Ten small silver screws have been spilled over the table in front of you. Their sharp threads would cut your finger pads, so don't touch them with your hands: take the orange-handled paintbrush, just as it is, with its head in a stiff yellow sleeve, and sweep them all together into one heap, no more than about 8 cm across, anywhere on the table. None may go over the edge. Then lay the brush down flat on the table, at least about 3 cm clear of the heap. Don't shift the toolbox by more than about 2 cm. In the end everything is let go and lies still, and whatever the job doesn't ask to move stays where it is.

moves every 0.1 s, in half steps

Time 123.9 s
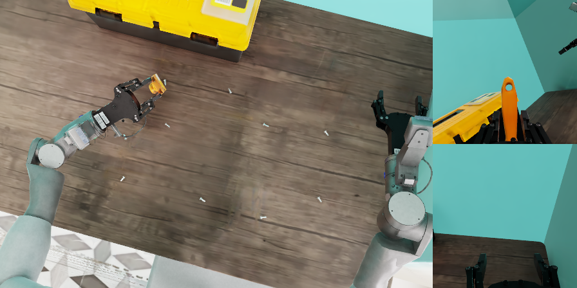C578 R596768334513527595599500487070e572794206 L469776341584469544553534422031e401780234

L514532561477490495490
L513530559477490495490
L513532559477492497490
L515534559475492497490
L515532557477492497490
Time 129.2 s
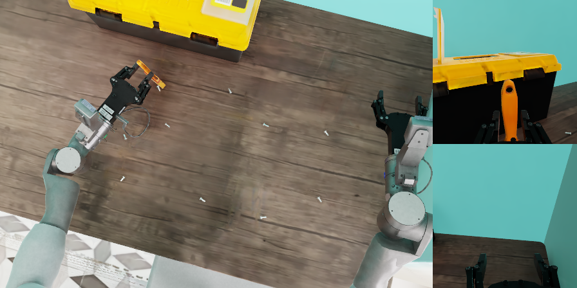C578 R596768334513527595599500487070e572794206 L461795358563484576577501436031e406785230

L466504454498482500490
L459502447500476500490e498498418
L470502451500482500490
L472502451500478498490
L467500444500470498490
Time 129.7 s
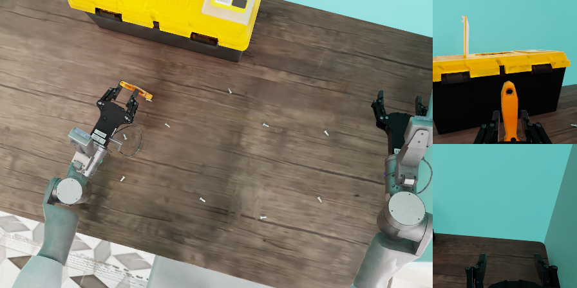C578 R596768334513527595599500487070e572794206 L452796347549485586587502451031e405784213

L478500450500478498490
L477500448500476498490
L472498439500468500490
L477500430500464498490
L480498434500464496490
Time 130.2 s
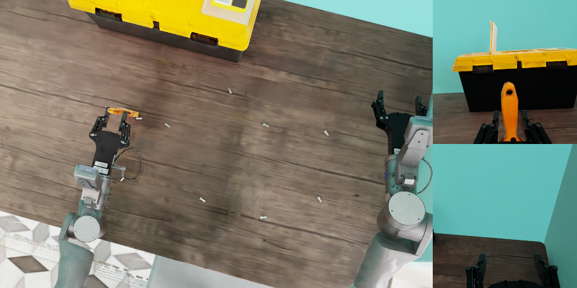C578 R596768334513527595599500487070e572794206 L445796331521485597598502479031e413782192

L490500435500464496490
L494500434500464496490e580494430
L499502430500466496490e573488437
L501502425500468496490
L505502447500480496490
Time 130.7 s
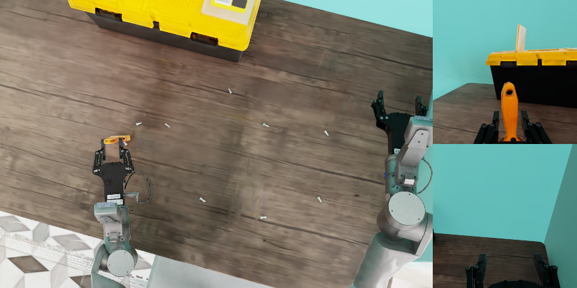C578 R596768334513527595599500487070e572794206 L443796315492484598600502509031e429779177

L508502449500486496490e501480476
L508500436500484498490e491474475
L516502448500490498490
L516502448500494498490
L514500436500494498490e481470478
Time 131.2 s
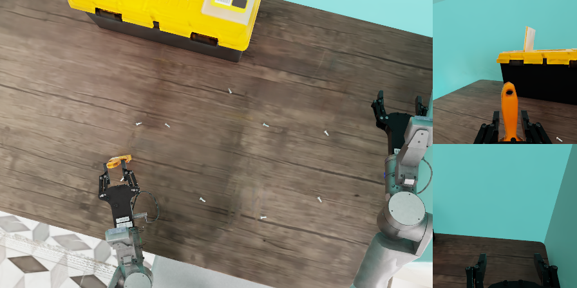C578 R596768334513527595599500487070e572794206 L445796301481484597598501520031e430773170

L509504446e467476490
L518502449500510500490
L518500437500516500490
L510504452498512500490
L507502459e471472492
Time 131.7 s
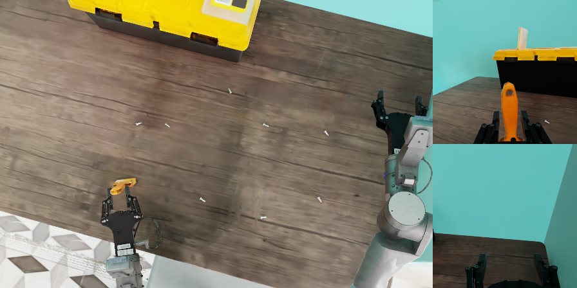C578 R596768334513527595599500487070e572794206 L448796288487484598599501514031e422765166

L506498455e479474491
L509500459
L506502469
L502488486
L500474500
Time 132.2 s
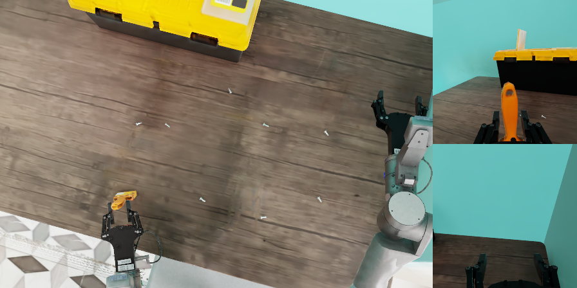C578 R596768334513527595599500487070e572794206 L449794281487485598599502513031e420760164

L499462520e480492504
L496460535e479502511
L499472526
L500486512
L500498504
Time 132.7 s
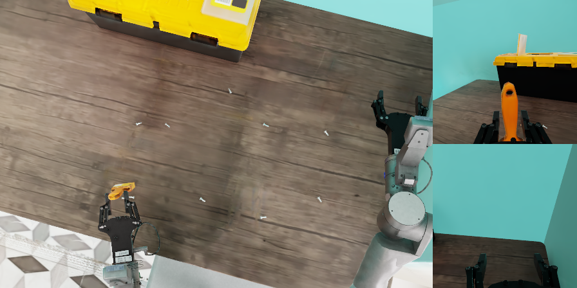C578 R596768334513527595599500487070e572794206 L449788285487485598599501513031e417760165

hold
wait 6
L500502530492504499490
L501502560482506498490
L501490558488506498490
L501488558488506498490
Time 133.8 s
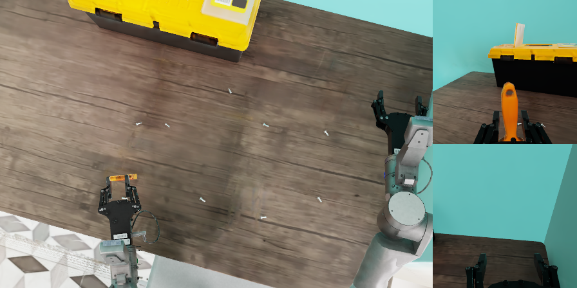C578 R596768334513527595599500487070e572794206 L449790295491497599600501509031e414763169

L502496568482506498490
L503488560488504500490
L503486556496504499490
L505496560498506498490
L506494564500508500490
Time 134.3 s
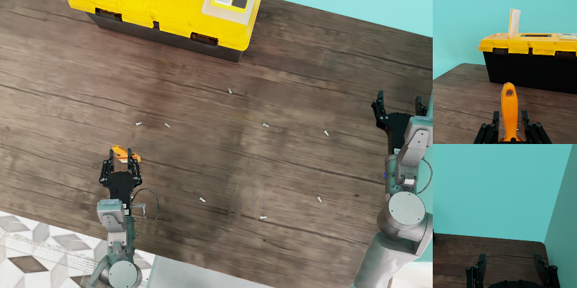C578 R596768334513527595599500487070e572794206 L450790310496507600600500504031e413771177

L506498564498508502490
L505498570500508502490e512544545
L505498574502508502490e514546551
L503500574502506500490
L502498552
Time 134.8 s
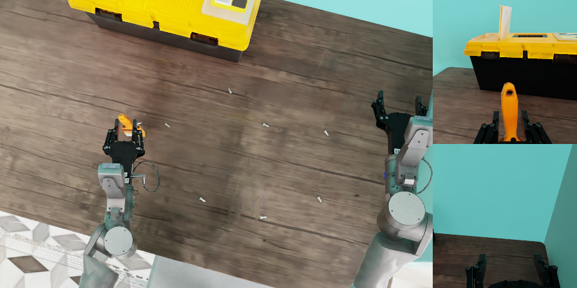C578 R596768334513527595599500487070e572794206 L452791327503507600600500497031e415781189

L502500552502506502490
L506510564500508502490
L505508574500508502490
L504502552
L500510534
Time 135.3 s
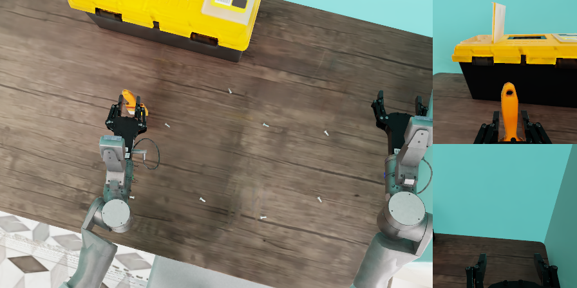C578 R596768334513527595599500487070e572794206 L453793340508507599600501492031e415787200

L501524528
L503520512
L503508494
L501504474
L499504460
